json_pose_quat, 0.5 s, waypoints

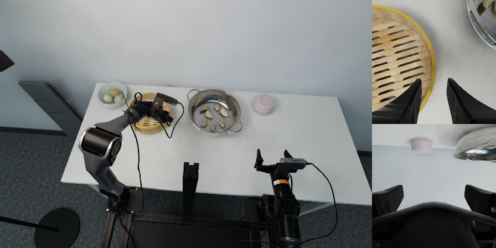R 186 -297 187, 97 1 -25, -3 100 -4, 99. L 368 169 113, 44 -20 -88, -38 -92 2, 30. Camera -188 26 981, 52 3 -86, 8 -100 1
{"right": {"position": [0.186, -0.297, 0.187], "rotation": [0.611, -0.024, 0.791, -0.009], "gripper": 0.099}, "left": {"position": [0.368, 0.169, 0.113], "rotation": [0.059, 0.951, -0.185, 0.241], "gripper": 0.030}}

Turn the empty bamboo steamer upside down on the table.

{"right": {"rotation": [0.612, -0.024, 0.791, -0.010]}, "left": {"position": [0.367, 0.172, 0.106], "rotation": [0.059, 0.954, -0.179, 0.232], "gripper": 0.029}}
